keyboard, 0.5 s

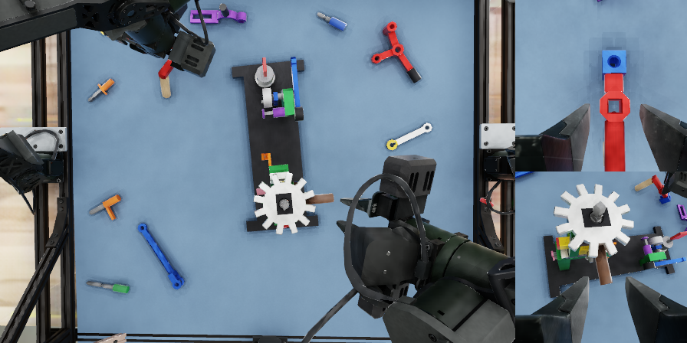R 107 437 -65, -56 80 23, 9 -22 97, 28. L -186 637 213, 1 100 2, 92 0 -40, 39. Camera 697, -3 100 -2, 100 3 0

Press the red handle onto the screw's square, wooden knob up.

L> f9
